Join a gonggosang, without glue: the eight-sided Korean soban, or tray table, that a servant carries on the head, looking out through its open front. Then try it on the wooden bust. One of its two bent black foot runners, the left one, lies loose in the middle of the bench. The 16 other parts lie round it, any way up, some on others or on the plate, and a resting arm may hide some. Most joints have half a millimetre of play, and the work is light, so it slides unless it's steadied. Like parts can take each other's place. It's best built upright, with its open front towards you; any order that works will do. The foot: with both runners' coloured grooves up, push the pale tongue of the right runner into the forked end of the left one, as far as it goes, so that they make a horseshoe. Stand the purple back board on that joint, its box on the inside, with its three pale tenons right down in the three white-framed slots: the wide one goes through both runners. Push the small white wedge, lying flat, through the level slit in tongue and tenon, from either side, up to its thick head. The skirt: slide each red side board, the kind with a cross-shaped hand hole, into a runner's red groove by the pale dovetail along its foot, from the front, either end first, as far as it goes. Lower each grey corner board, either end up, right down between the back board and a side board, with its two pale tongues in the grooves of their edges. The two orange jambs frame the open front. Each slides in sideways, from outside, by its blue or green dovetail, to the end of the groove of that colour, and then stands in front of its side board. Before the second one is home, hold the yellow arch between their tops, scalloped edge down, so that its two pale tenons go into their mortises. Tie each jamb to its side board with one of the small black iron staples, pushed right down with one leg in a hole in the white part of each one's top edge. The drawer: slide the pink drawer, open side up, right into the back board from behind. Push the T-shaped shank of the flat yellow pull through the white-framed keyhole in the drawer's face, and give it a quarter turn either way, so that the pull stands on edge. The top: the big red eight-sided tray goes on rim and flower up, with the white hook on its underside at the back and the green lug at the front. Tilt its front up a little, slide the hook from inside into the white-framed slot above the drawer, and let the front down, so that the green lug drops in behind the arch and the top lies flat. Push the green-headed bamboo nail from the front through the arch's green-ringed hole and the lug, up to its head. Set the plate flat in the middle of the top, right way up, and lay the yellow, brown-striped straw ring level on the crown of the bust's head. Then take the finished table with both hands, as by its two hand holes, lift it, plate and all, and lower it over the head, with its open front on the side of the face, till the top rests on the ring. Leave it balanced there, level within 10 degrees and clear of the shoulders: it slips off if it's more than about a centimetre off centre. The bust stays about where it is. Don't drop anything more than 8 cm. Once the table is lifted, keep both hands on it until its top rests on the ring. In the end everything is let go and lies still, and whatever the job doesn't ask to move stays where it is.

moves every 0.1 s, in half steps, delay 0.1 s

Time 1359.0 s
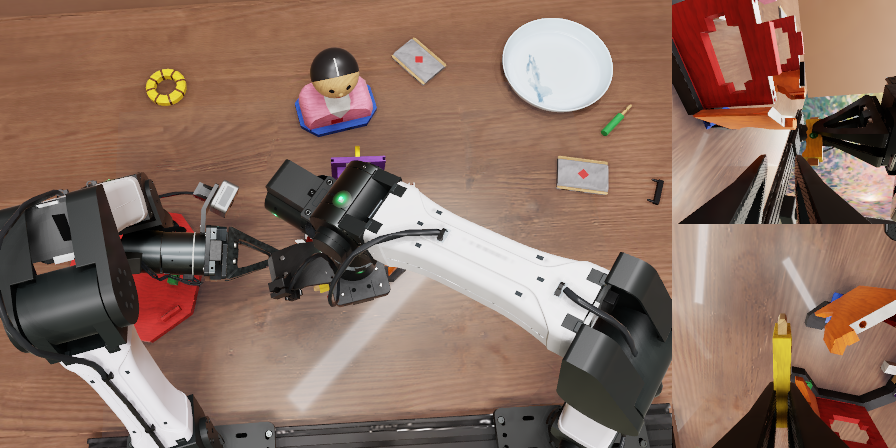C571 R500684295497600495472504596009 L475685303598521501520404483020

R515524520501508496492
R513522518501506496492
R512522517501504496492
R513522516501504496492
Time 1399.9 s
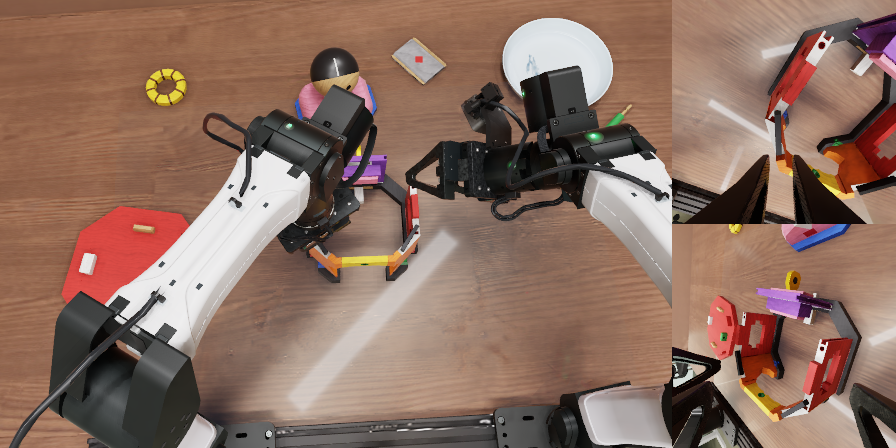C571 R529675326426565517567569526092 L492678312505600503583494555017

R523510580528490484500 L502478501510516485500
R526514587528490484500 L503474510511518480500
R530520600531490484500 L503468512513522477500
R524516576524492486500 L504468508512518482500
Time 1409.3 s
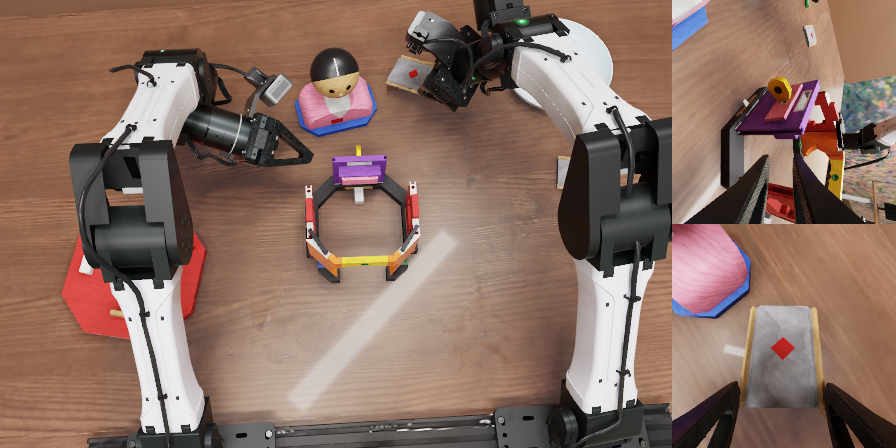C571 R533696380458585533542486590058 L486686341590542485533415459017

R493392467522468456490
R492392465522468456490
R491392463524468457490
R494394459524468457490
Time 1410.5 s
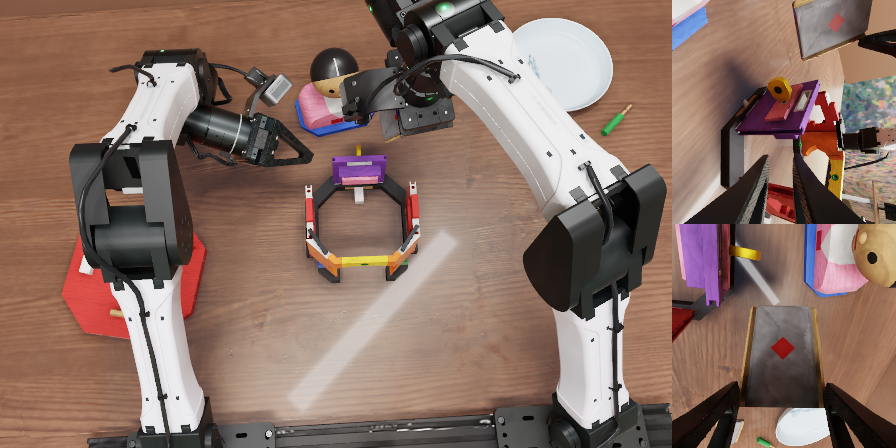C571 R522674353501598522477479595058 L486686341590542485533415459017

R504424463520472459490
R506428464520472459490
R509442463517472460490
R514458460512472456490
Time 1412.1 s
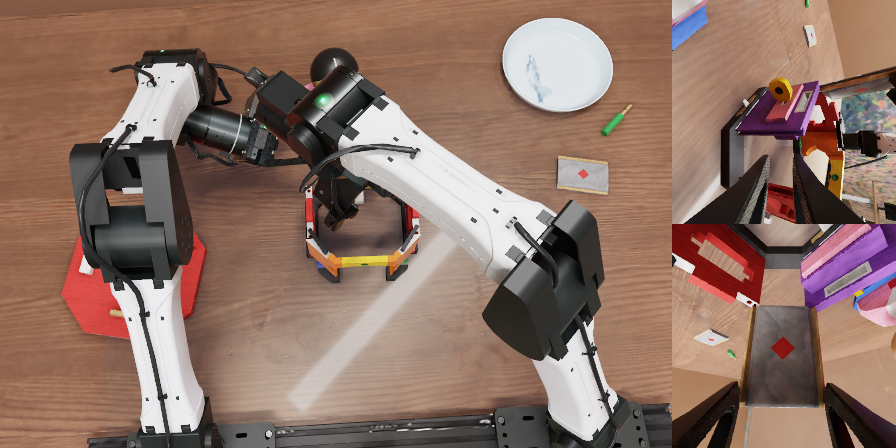C571 R515671334543581540427506568058 L486686341590542485533415459017

R513484503508500496490
R513484500508500496490
R513484500508500496490
R516484500507500495490
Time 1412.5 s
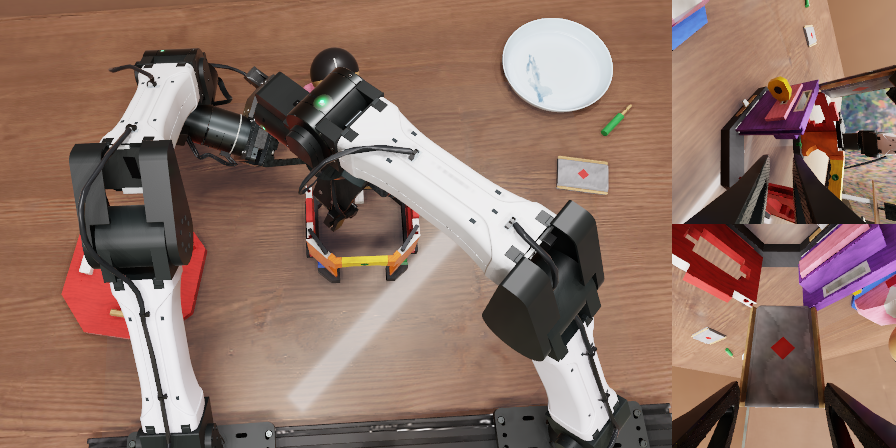C571 R514671335543580541426505567058 L486686341590542485533415459017

R516484500507500495490
R516484500507500495490
R514484498505500497490
R511484499
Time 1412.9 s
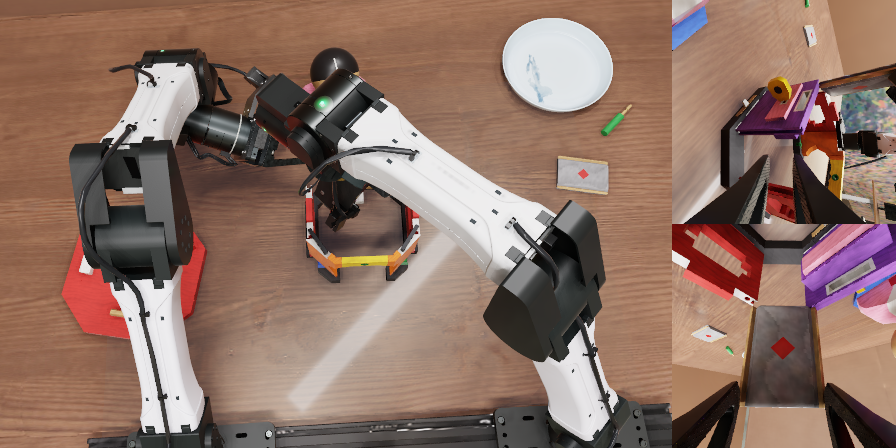C571 R515671335545579541426506567058 L486686341590542485533415459017

R506486499
R503488500
R502494501
hold
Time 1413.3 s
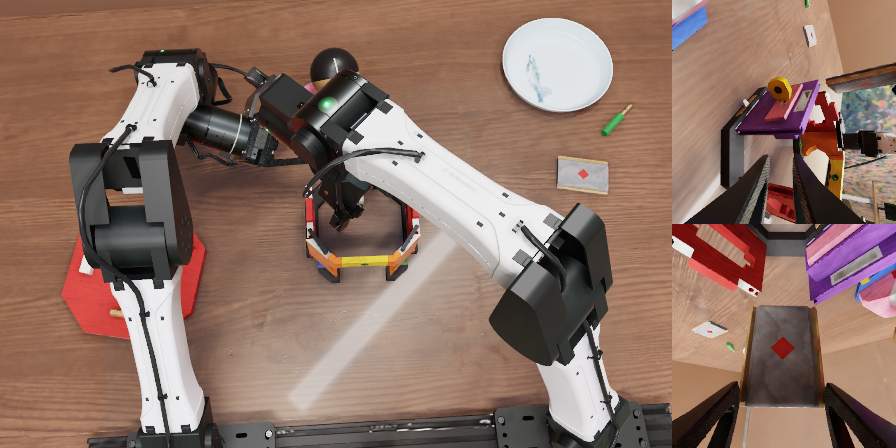C571 R516669334545578543426505567058 L486686341590542485533415459017

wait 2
R497504500
R496506499501500498490
R496508499
R496512499
R493510499
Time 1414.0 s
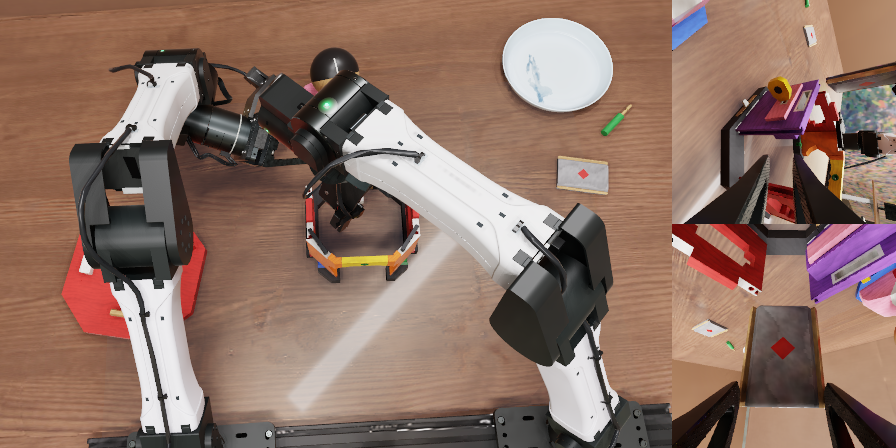C571 R516669334545578543426505567058 L486686341590542485533415459017

R496508499
R496506499
R496506499
R496506499
R496506499
R496506499
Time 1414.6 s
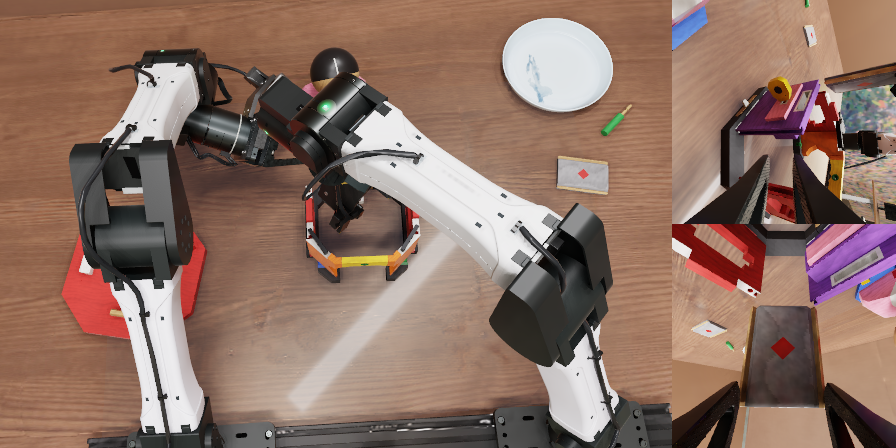C571 R516670334545578544426505567058 L486686341590542485533415459017

R497506500
R497506500
R499506502
R499506502
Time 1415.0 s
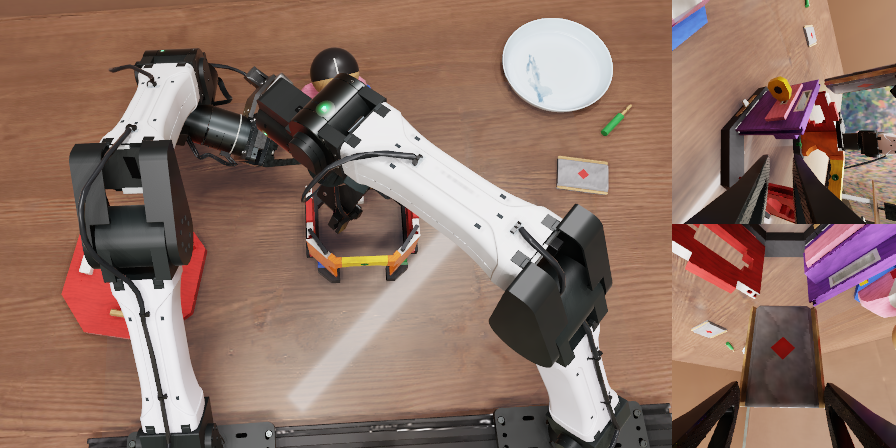C571 R516670334545578544426505567058 L486686341590542485533415459017

R499506502
R499506502
R499506502
R499506502
R499506502
R499506502
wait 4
R503500502
R506502505
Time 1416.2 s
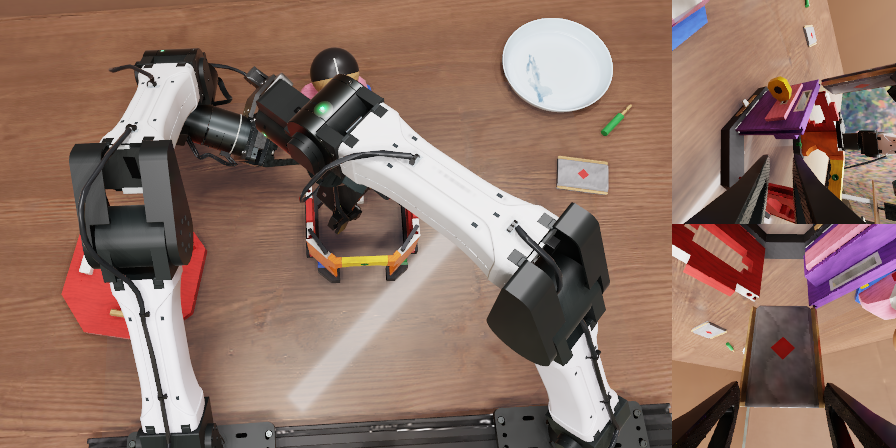C571 R516670334545578544426505567057 L486686341590542485533415459017

R506502505
R509502502
R510502500
R508502499
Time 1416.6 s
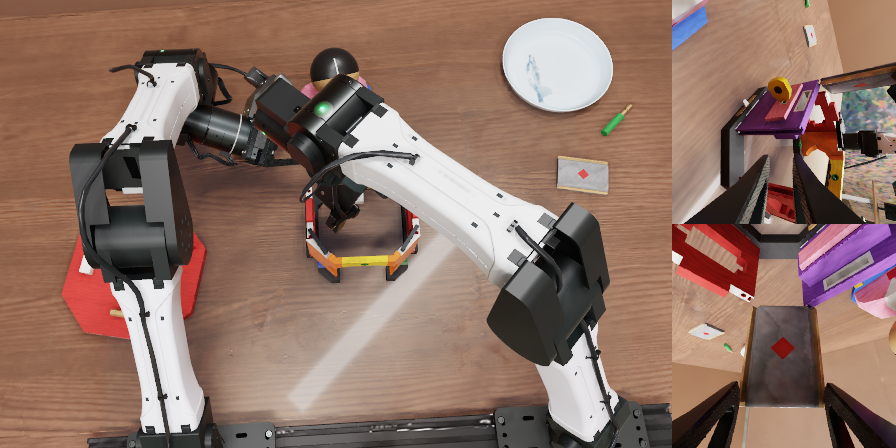C571 R515670335544578544426504567057 L486686341590542485533415459017

R508502499
R508502499
R507502498
R506500499
R503498500
R504498498
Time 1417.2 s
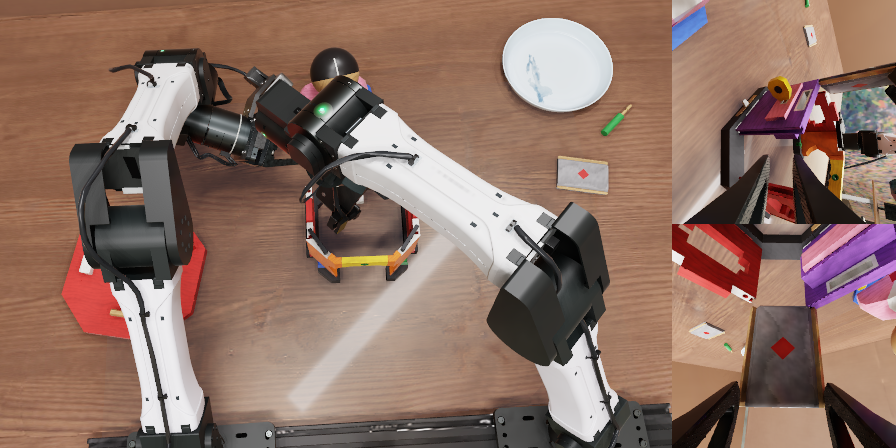C571 R515671335545578544426505567057 L486686341590542485533415459017

R504498498
R504498498
R504498498
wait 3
R503496500
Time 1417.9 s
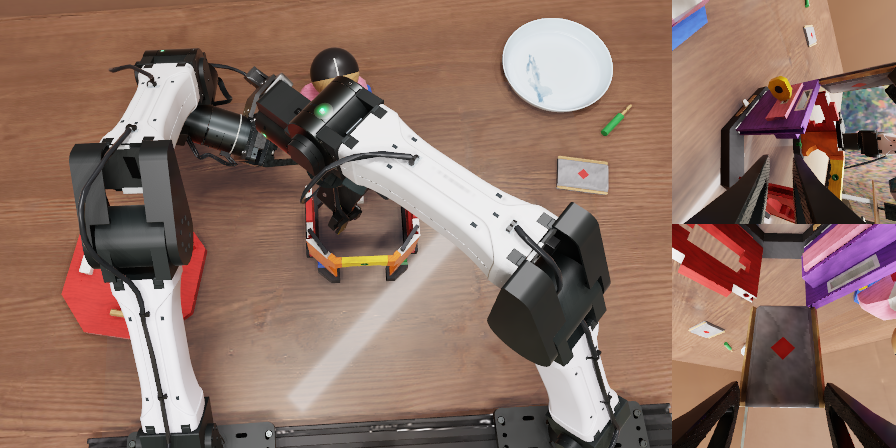C571 R515671335545577544426505567058 L486686341590542485533415459017

R506494499
R503494500
R500494500
R494490501
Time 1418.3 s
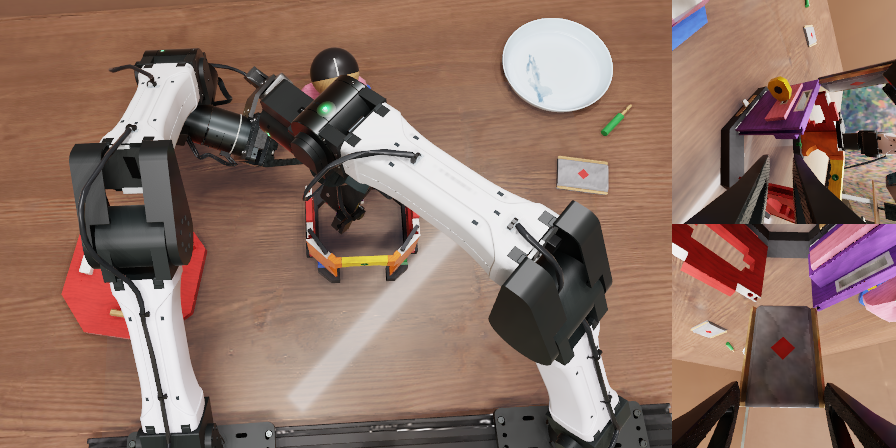C571 R517672335546578543426507567058 L486686341590542485533415459017

R493490499
R493490499
R494490501
R494490501
R494490501
R494490501
R497490500
R496492502
R498492503
R499496502
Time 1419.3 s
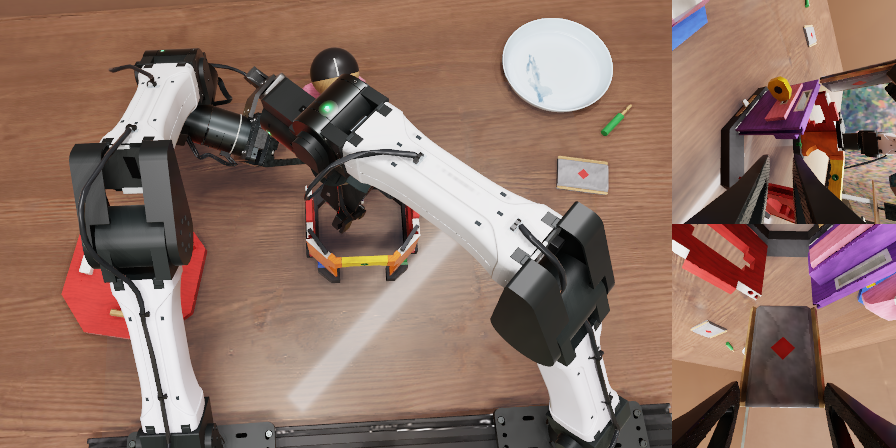C571 R517671335546578543426506567058 L486686341590542485533415459017

R498496503
hold
hold
hold
hold
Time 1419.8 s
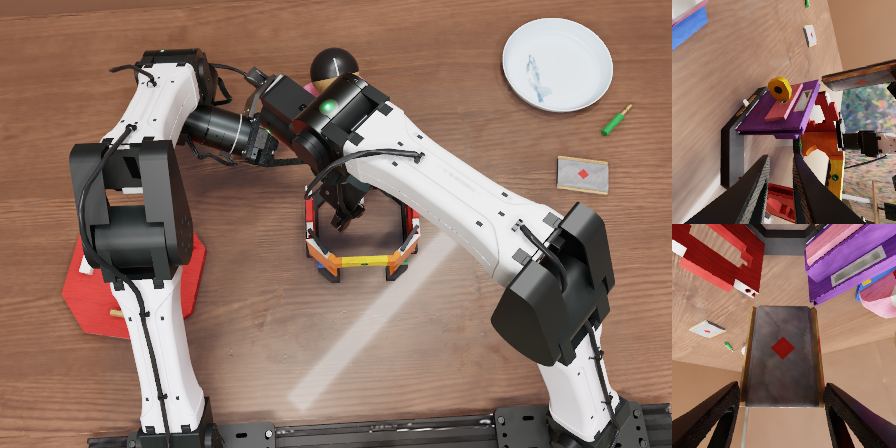C571 R516670335545578544426505567058 L486686341590542485533415459017

hold
R497502498
R494504495
R495504496
R495504496
R495506496
R495506496
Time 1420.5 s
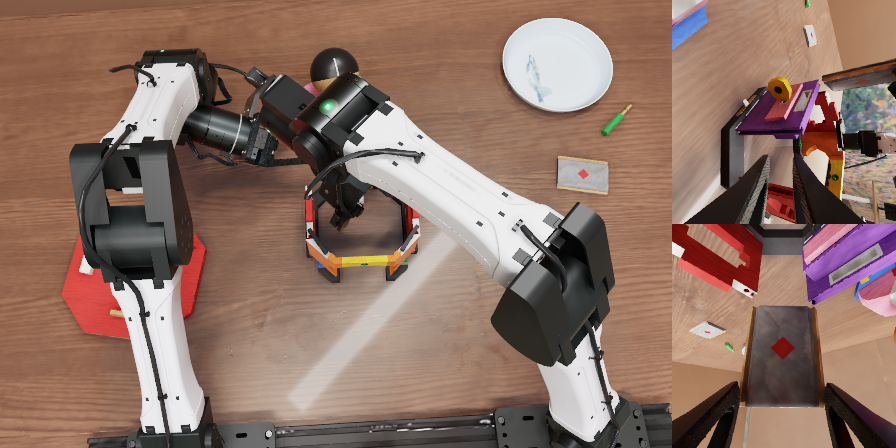C571 R516670335545578544426504568058 L486686341590542485533415459017

R497506495
R497506495
R498506496
R500506497
R501506498
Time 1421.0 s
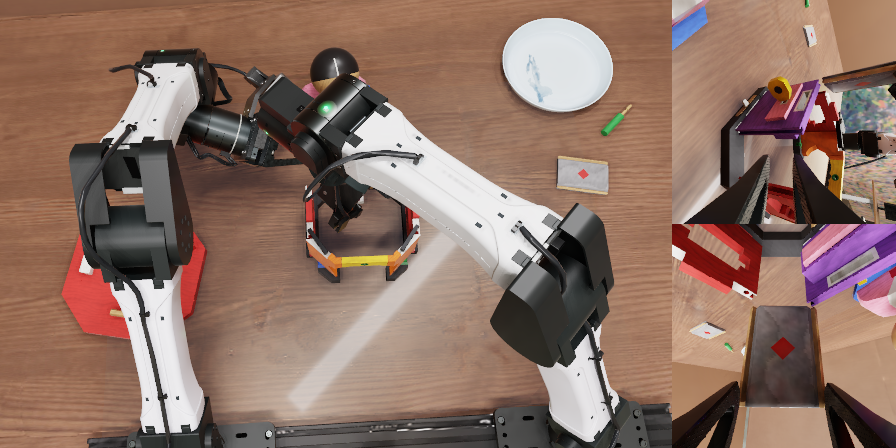C571 R516670335545578544426504567058 L486686341590542485533415459017

R501506498
R501506498
R501506498
R501506498
R501506498
R501506498
R501506498
R501506498
R501506498
R501504498
R503504500
R502504501
R500506500
R500504500
R502504501
R500504500
R500506500
R502508501
R503508500
R501508498
R500506500
R500506500
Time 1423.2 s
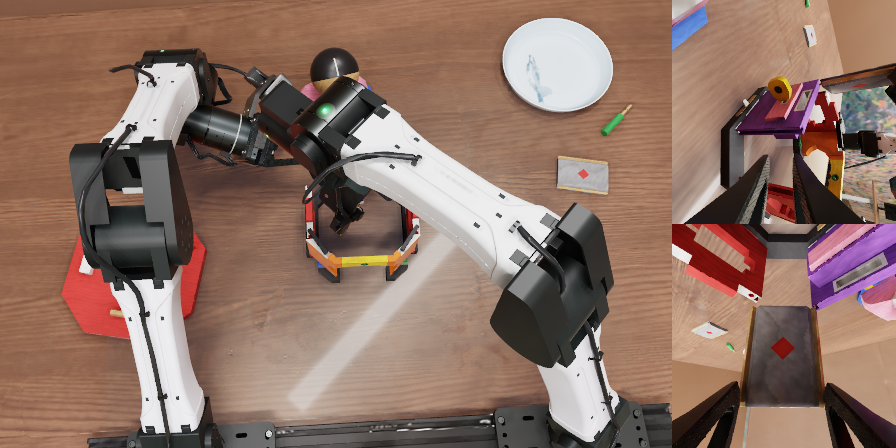C571 R516671334546578544426506567058 L486686341590542485533415459017

R500506500
R500506500
R501506498
R500506500
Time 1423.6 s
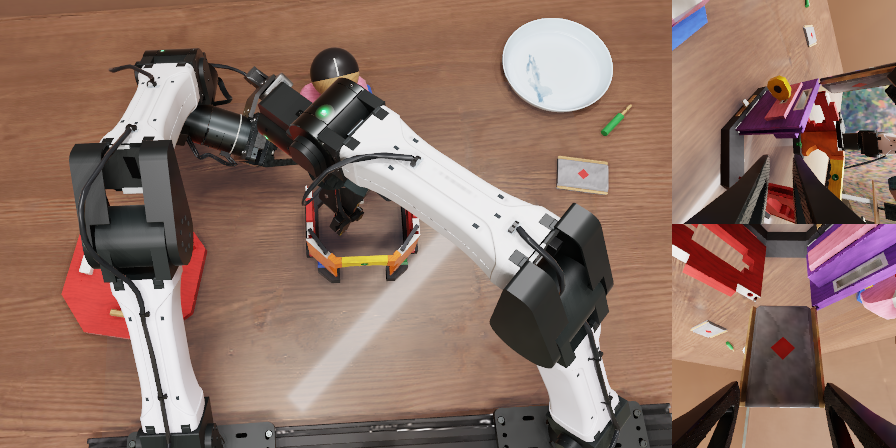C571 R516671334546577544426505567058 L486686341590542485533415459017

R501506498
R501506498
R501506496
R501506496
R501502498
R501496498
R503492500
R499488502
R499488502
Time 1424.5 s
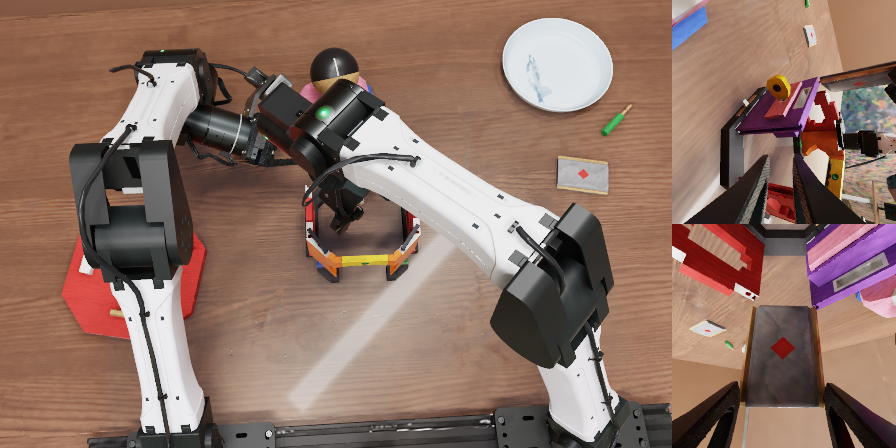C571 R516671335546577545426505567058 L486686341590542485533415459017

R496490502
R495490503
R495490503
R495490503
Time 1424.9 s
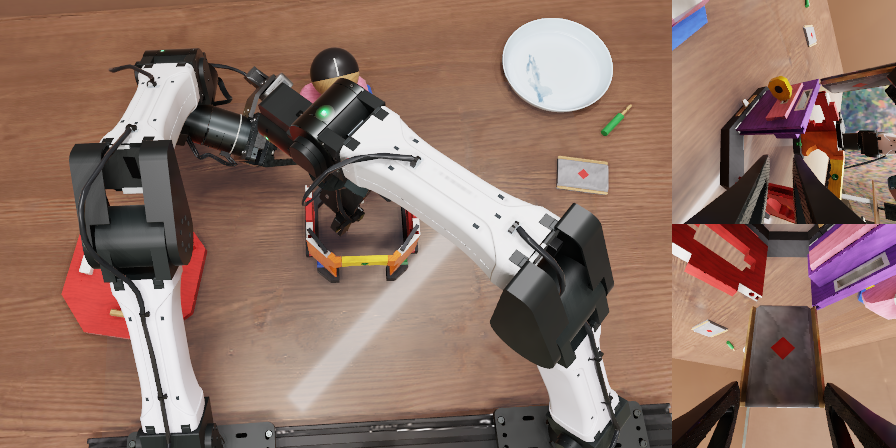C571 R516671334546577544426506567058 L486686341590542485533415459017

R495490506
R495490506
R498492506
R501496506
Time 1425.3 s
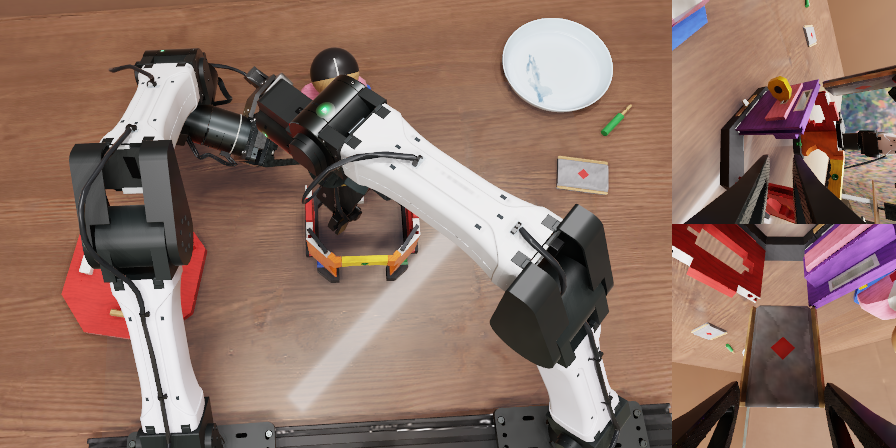C571 R515670334544578544426505567058 L486686341590542485533415459017

R502498504
R502500504
R502498504
R503498502
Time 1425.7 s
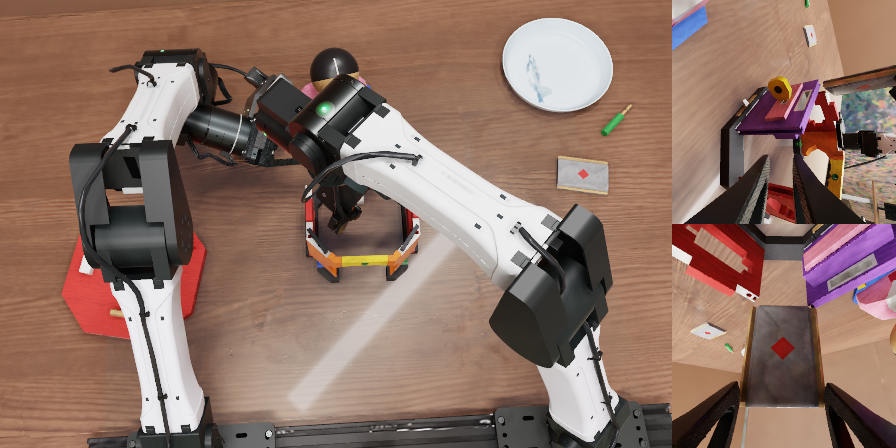C571 R515670334544578544426505567058 L486686341590542485533415459017

R503498502
R503498502
R503498502
hold
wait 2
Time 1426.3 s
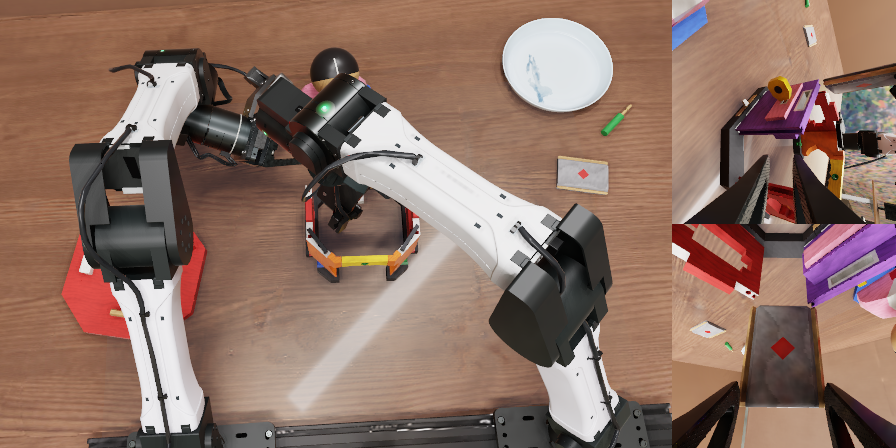C571 R516670334545578544426505567058 L486686341590542485533415459017

hold
R503502500
R504504501
R506504499
R504504498
R502504497
R502504497
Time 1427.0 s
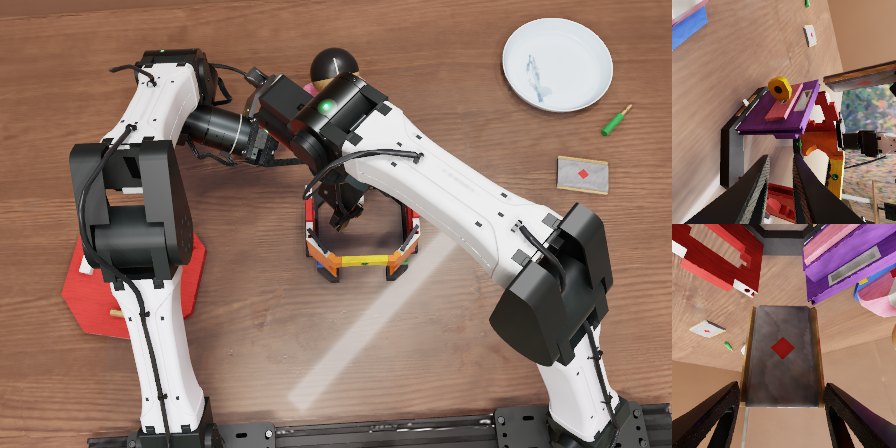C571 R516670335545578544426505567058 L486686341590542485533415459017

R502504497
R502504497
R502502497
hold
hold
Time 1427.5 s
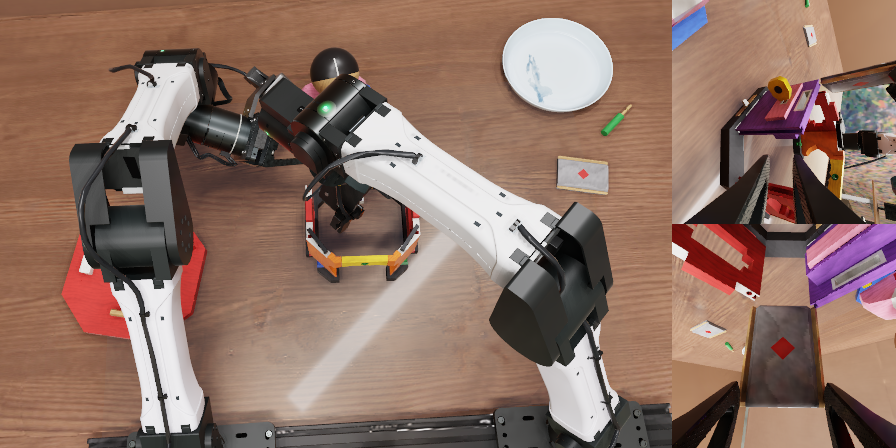C571 R516671335545578544426506567058 L486686341590542485533415459017

R501496498
R500496500
R500494500
R500494500
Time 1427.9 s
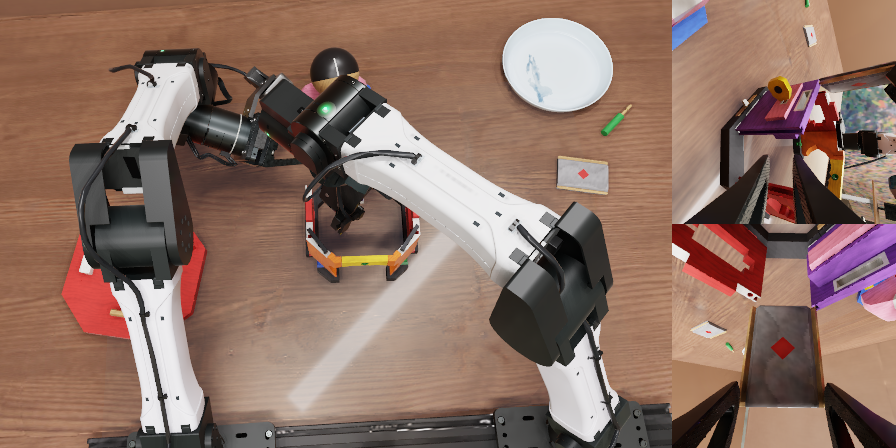C571 R516671335546578543426506567058 L486686341590542485533415459017

R500494500
R500494500
R498494499
R500494500
R500494500
R498496499
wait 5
R499502502
R497504500
R497506500
R499508502
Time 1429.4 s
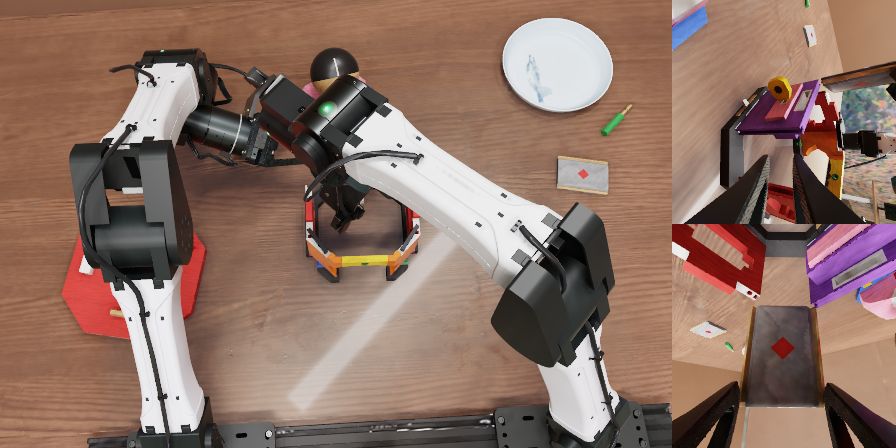C571 R516671335545578544426505567058 L486686341590542485533415459017

R499510502
R500510500
R501510498
R502508497
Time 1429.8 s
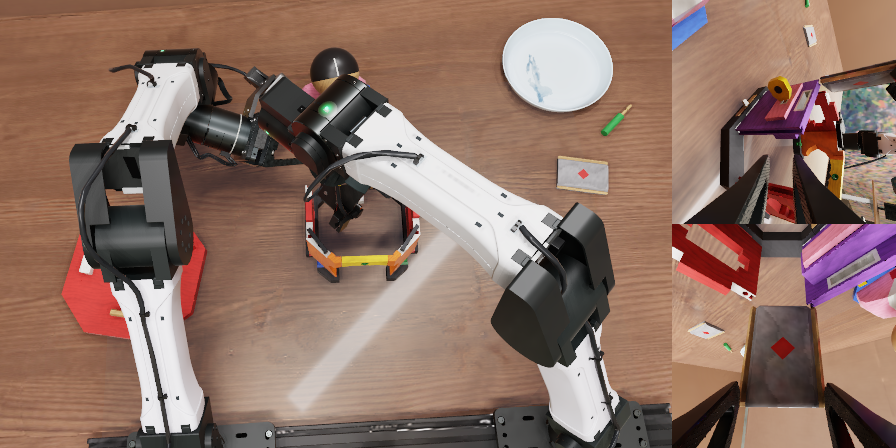C571 R516671335544578544426504567058 L486686341590542485533415459017

R502508497
R501508498
R500504500
hold
